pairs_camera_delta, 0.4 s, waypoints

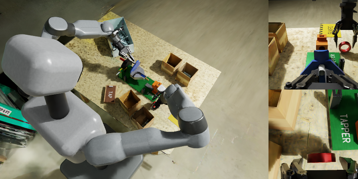R 137 108 1239, -26 30 92, 65 -65 40, 74. L -2 -191 1254, 66 73 15, -63 66 -41, 13. Camera 1143, 0 -52 -85

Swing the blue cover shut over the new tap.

R: position x=+0 y=+0 z=+0 grip=+1 | L: position x=+39 y=+42 z=-3 rotation rx=+10.8 ry=-10.6 rz=+7.3 grip=-6
